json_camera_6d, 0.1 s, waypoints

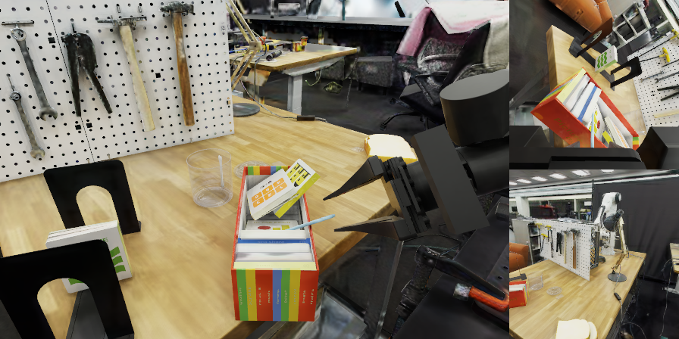R 111 58 431, -90 34 27, -30 -94 19, 40. Camera 383, -3 -88 -48
{"arm": {"position": [0.111, 0.058, 0.431], "rotation": [-0.317, -0.095, -0.944, -0.297, -0.935, 0.193], "gripper": 0.040}}

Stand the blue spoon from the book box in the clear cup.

{"arm": {"position": [0.106, 0.063, 0.432], "rotation": [-0.264, -0.106, -0.959, -0.310, -0.932, 0.189], "gripper": 0.041}}
